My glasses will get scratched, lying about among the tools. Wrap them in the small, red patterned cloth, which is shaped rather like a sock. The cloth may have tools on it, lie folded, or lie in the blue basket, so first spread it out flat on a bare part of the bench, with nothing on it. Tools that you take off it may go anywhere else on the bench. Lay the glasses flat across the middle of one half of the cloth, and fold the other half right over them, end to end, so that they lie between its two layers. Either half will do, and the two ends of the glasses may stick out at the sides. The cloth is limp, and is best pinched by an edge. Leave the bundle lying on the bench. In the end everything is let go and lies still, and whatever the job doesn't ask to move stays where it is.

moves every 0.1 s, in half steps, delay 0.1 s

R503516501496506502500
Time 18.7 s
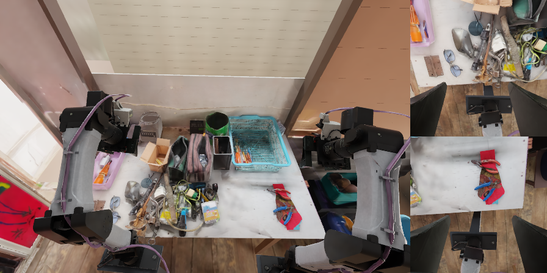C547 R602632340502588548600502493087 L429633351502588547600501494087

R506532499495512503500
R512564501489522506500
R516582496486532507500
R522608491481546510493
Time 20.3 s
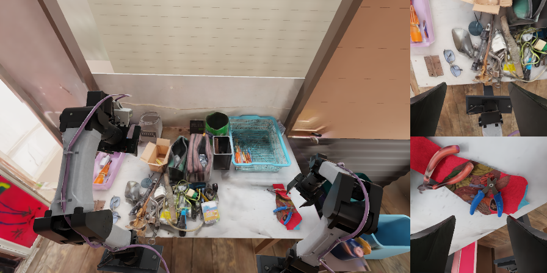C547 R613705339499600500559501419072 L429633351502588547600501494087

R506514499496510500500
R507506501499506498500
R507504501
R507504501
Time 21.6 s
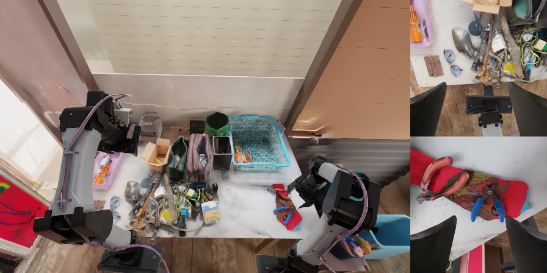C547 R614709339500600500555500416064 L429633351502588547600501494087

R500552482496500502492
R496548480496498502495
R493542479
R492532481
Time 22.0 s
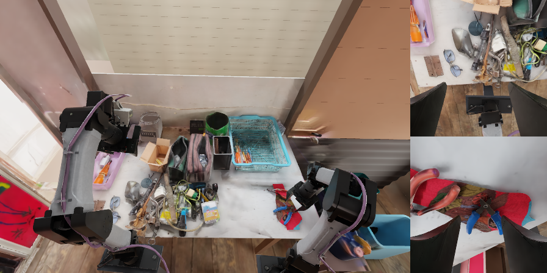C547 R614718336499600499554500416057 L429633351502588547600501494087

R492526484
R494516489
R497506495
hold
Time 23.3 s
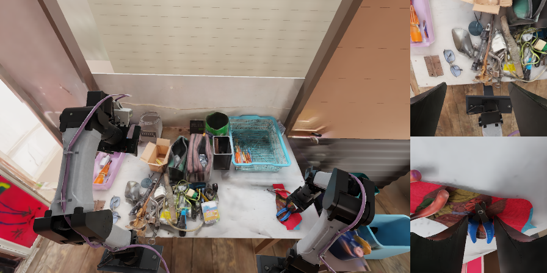C547 R613721334499600498555499416036 L429633351502588547600501494087

R501498502
R501498502
R501498502
R502486508505500497490
R506474515511500494490
R481452515512500493490
R456432514516500492490
R407428504511502494490
R366438490
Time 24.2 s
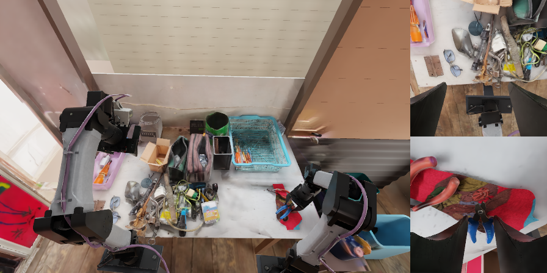C547 R608713336503600504557502418036 L429633351502588547600501494087

R343466486499506503490
R339486490497510504490
R341500494497514504490
R341504491496516502490
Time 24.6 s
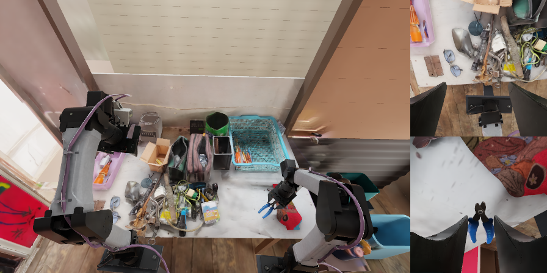C547 R581710335501600502561501421036 L429633351502588547600501494087

R362508491495518503490
R381514493495520503490
R411520499496520502490
R426520510502516504490
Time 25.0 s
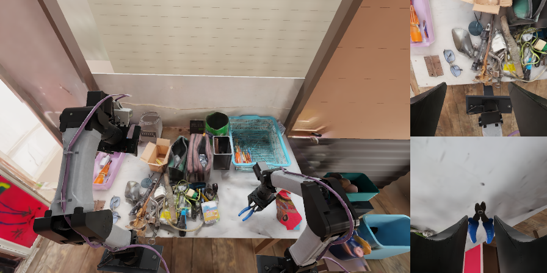C547 R561714331502600497559496419036 L429633351502588547600501494087

R441526517505512504490
R449532515505510504490
R458532511502506504490
R465528507500506504490
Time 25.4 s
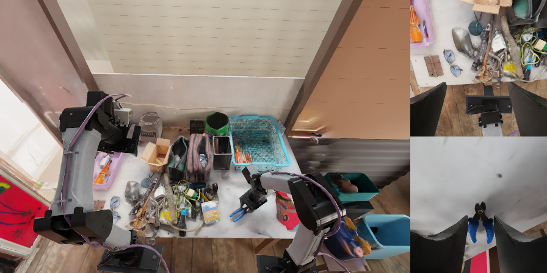C547 R555720332502600498556497417036 L429633351502588547600501494087

R476516506
R480504506
R482496505
R484496504
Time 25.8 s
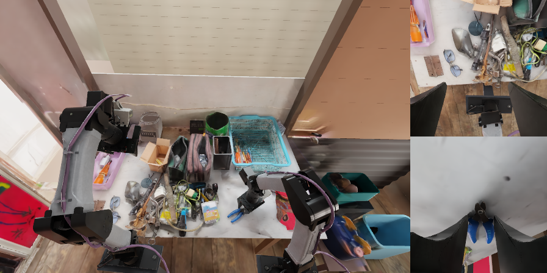C547 R554722332502600498555497416036 L429633351502588547600501494087

R484496504
R484496504
R487496505
R489496506
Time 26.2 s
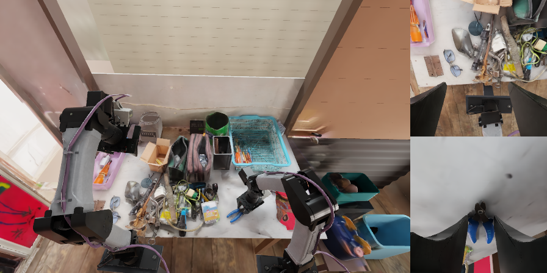C547 R552722332501600498554497416036 L429633351502588547600501494087

R494498506
R494498506
R497498504
hold
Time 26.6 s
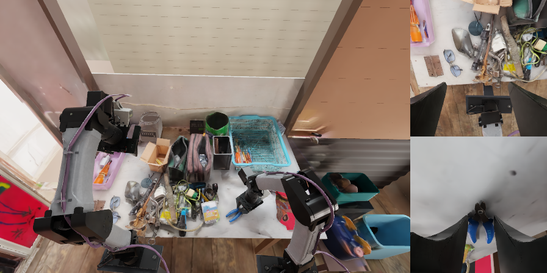C547 R552722332500600498554498416036 L429633351502588547600501494087

hold
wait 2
R501500502502500499527
R501500502502500499527
R500500500500500500523
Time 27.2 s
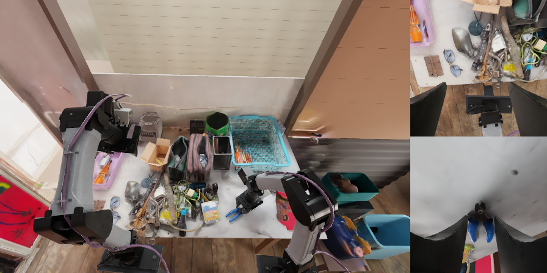C547 R551722333500600499554499416060 L429633351502588547600501494087

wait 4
R498488505504500500500
R496474514510500502500
R497446529520502508500
R497418547531504511500
R552424556523526508500
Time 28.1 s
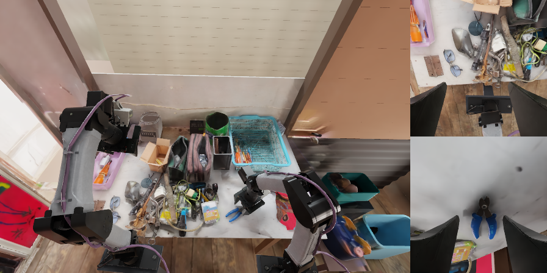C547 R550717336497600506554506416061 L429633351502588547600501494087

R607446557509546504500
R651468554496562500500
R655474549491564500500
R651472554494564501505
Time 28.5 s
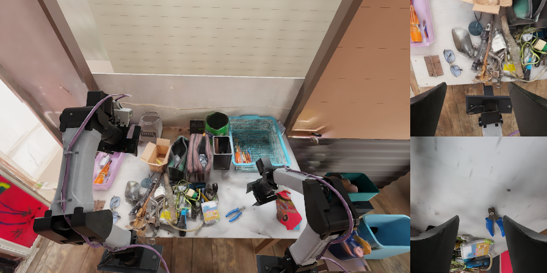C547 R571709345498600508526508404061 L429633351502588547600501494087

R650480552492566502505
R642488542489562501505
R633490538489560501500
R613490533492550502500
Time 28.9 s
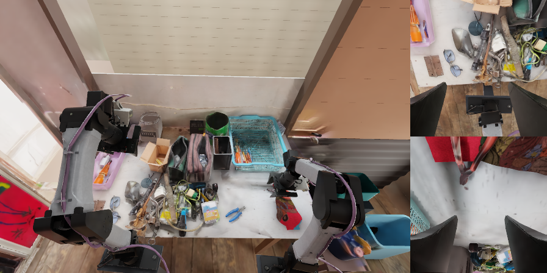C547 R595706355500600503491503400067 L429633351502588547600501494087

R598492527494544501500
R573496518494532501500
R555498510494526501500
R532502501496516500500
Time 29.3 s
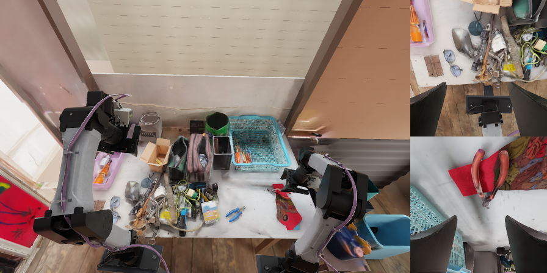C547 R608705359499600501472501404067 L429633351502588547600501494087

R519502497496510500500
R512502493496506500500
R511502494496504500500
R510504493
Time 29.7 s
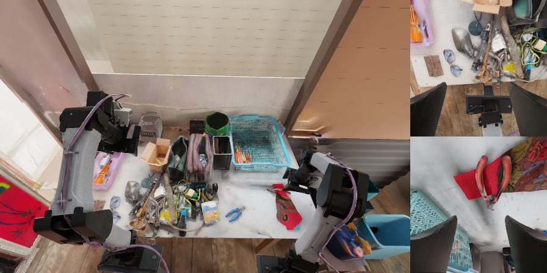C547 R609705360499600501470501405067 L429633351502588547600501494087

R510504493
R510504493
R507502496
R505500497
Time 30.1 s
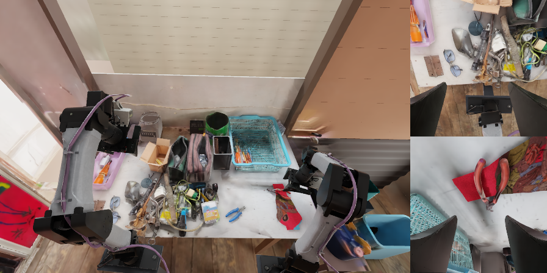C547 R610705359499600500468499405067 L429633351502588547600501494087

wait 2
R501514497
R498526496
R496546488
R491562480497502499500
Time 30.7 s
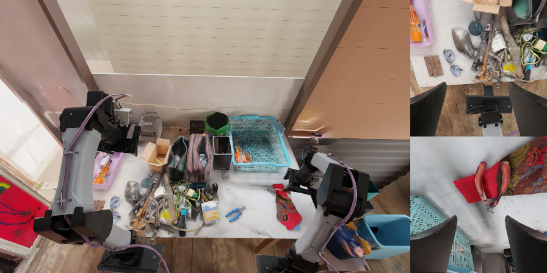C547 R611707361500600502468501405067 L429633351502588547600501494087

R485568467494502501500
R484562465492502502500
R486550469495500503500
R485544472
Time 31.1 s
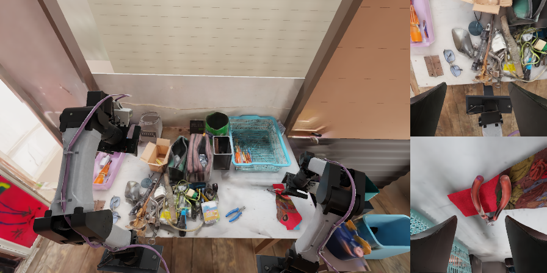C547 R610715358500600501467501406067 L429633351502588547600501494087

R487532475
R489522479
R491516482
R492514484
